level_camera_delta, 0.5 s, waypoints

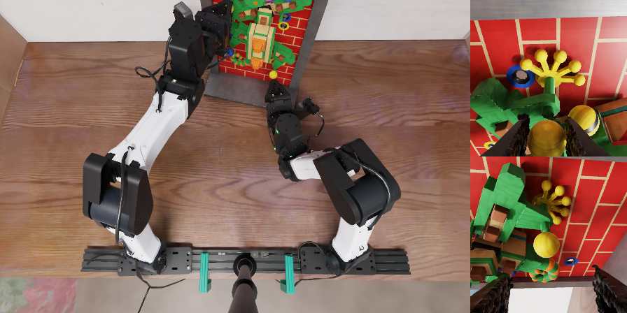R 106 726 464, -11 9 99, 11 99 -8, 56. L -24 516 546, 42 1 91, 4 -100 -1, 23. Camera 873, -1 94 34, 100 1 0

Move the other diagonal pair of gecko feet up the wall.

R499511503497499501500 L501500500500501500489
